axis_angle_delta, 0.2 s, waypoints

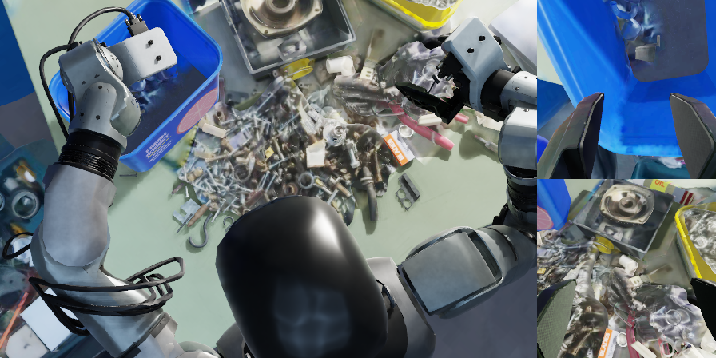R 241 -274 203, 74 33 -59, 37 -93 -5, 82. L 395 103 182, 27 -3 -96, -96 -5 -27, 45. Camera 38 43 1016, 18 -9 -98, -42 -91 0

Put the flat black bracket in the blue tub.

right position: 0.0 0.0 0.0
left position: -3.7 -2.2 0.9; rotation: -0.47 0.79 -0.40 3.4; gripper: 5.3
